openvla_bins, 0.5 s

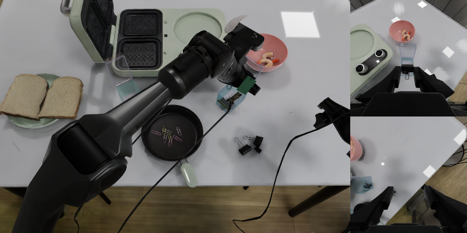R 347 46 583, 7 27 96, 63 73 -25, 70. L 146 -98 655, 41 4 91, 70 63 -34, 27. Camera 680, 0 -47 -88

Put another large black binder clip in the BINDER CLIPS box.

128 128 128 128 128 128 211 136 136 160 129 128 130 52
